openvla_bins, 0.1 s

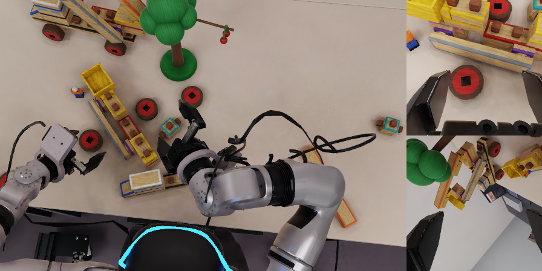R -54 -21 708, -40 -66 64, -45 75 49, 80. L -246 17 864, 47 -41 78, 78 60 -16, 72. Camera 917, 0 -27 -96

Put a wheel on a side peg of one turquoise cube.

128 128 128 128 128 128 239 127 128 131 127 127 127 217
